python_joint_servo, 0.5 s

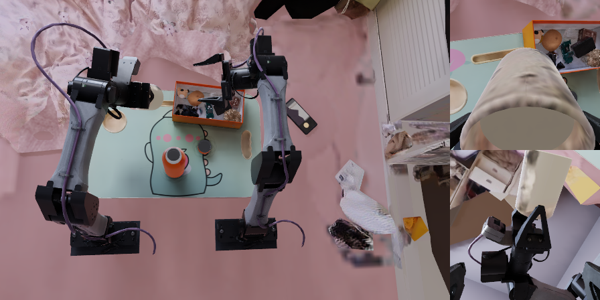R joints 1 117 118 -83 -72 67, 398 -59 317, 1 95 -31, -86 -15 -49, 89. L joints -9 98 97 -66 18 -5, 384 115 249, 32 -37 -87, -19 -93 33, 78. Camera 8 -3 1164, 23 -13 -96, -3 -99 13
right.servo_j([0.026, 2.049, 2.059, -1.444, -1.253, 1.174])
right.gripper.move(0.089)
left.servo_j([-0.158, 1.717, 1.701, -1.146, 0.323, -0.088])
left.gripper.move(0.078)

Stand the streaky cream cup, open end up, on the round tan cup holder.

right.servo_j([0.023, 2.056, 2.059, -1.459, -1.253, 1.167])
right.gripper.move(0.090)
left.servo_j([-0.061, 1.914, 1.728, -1.265, 0.106, -0.015])
left.gripper.move(0.037)
